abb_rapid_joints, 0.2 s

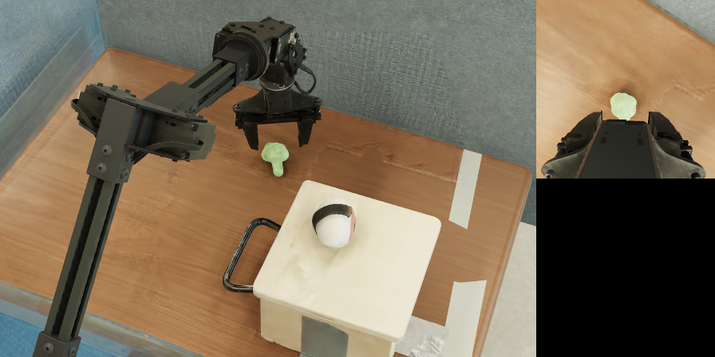R joints 1 45 -25 0 67 -32, 450 5 51, 0 0 -100, 54 -84 0, 48. Camera -190 -299 800, 58 29 -76, 44 -90 0
MoveAbsJ [0.6,44.5,-24.6,0.4,67.2,-32.0], vmax, fine, tool0;
g_MoveTo 47.7;

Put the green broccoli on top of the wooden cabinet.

MoveAbsJ [1.3,48.0,-23.6,0.5,63.4,-31.5], vmax, fine, tool0;
g_MoveTo 47.9;
